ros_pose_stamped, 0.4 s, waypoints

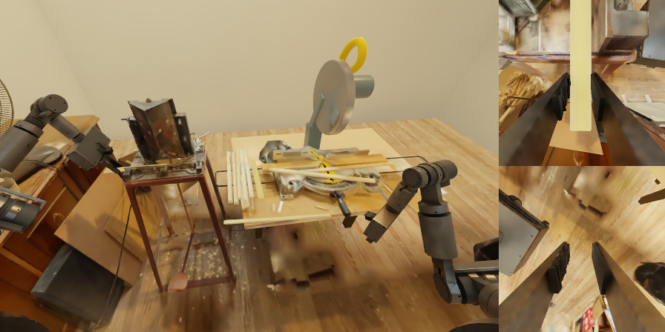R 471 -440 50, 1 -1 -100, 65 -76 2, 26. L 715 547 144, 6 -42 -91, -99 -15 0, 23. Base. Camera 60 -3 747, 75 0 -66, 1 -100 0
right_pose: {position: {x: 0.4706, y: -0.4396, z: 0.0505}, orientation: {x: 0.938, y: 0.348, z: 0.002, w: 0.008}}
right_gripper: {position: 0.0262}
left_pose: {position: {x: 0.7153, y: 0.5473, z: 0.1445}, orientation: {x: 0.740, y: -0.637, z: 0.163, w: 0.141}}
left_gripper: {position: 0.0228}
base: {forward: 0.0000, left: 0.0000, turn_left: 0.000}

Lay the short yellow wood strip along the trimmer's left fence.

right_pose: {position: {x: 0.4705, y: -0.4182, z: 0.0588}, orientation: {x: 0.908, y: 0.420, z: 0.002, w: 0.006}}
right_gripper: {position: 0.0257}
left_pose: {position: {x: 0.7153, y: 0.5464, z: 0.1428}, orientation: {x: 0.740, y: -0.637, z: 0.163, w: 0.141}}
left_gripper: {position: 0.0424}
